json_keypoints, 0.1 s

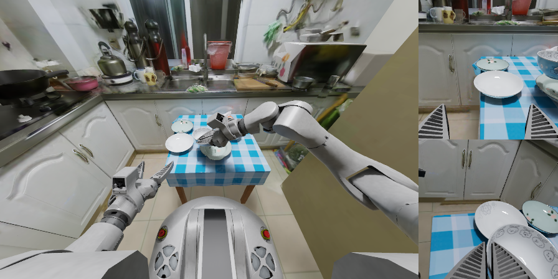R 468 76 131, 33 71 -63, 94 -23 24, 7. L 347 250 111, 94 -2 -33, -1 -100 2, 119. Base. Head 0 42. Camera 41 25 535, 74 0 -67, 1 -100 0
{"right": {"points": [428.3, -8.5, 206.4, 454.9, 79.4, 128.0, 480.6, 73.3, 134.5]}, "left": {"points": [234.0, 252.2, 151.1, 346.4, 180.7, 112.7, 347.7, 319.8, 109.4]}, "base": [0.0, 0.0, 0.000], "head": [0.000, 0.739]}

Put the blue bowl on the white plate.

{"right": {"points": [434.1, 8.1, 206.6, 464.4, 95.3, 129.2, 483.3, 90.7, 134.1]}, "left": {"points": [234.0, 252.1, 151.0, 346.5, 180.6, 112.7, 347.7, 319.8, 109.3]}, "base": [-0.1, -0.1, 0.000]}
